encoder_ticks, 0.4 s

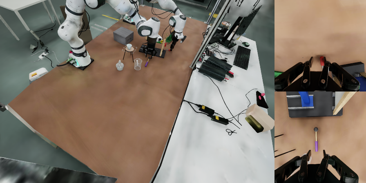R joints 20 30 10 -106 -8 135 -62, 560 -208 103, 0 -1 -100, 99 13 0, 51. L joints -22 70 -14 -47 15 115 -29, 703 164 26, 0 1 -100, -6 -100 -1, 45. Camera 860 -1147 876, -22 54 -81, 89 46 7
2279,2389,2159,848,1952,3584,1341,51,1800,2840,1890,1509,2222,3359,1720,45

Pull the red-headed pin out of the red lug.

2279,2391,2158,848,1951,3587,1342,50,1807,2788,1885,1472,2218,3342,1717,45
